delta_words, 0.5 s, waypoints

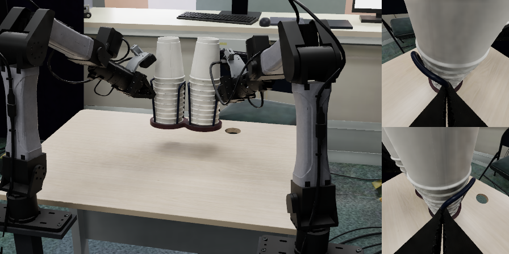R 76 466 1322, -58 52 63, 79 16 59, 3. L -112 471 1354, 72 59 38, 54 -12 -83, 3. Camera 641, 0 39 92, 100 0 0

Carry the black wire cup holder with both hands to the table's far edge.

R left 5 up 16 away 91 tipaway 4 cw 2 tipright 1 close 3 L left 2 up 15 away 100 tipaway 4 cw 2 tipright 1 close 3
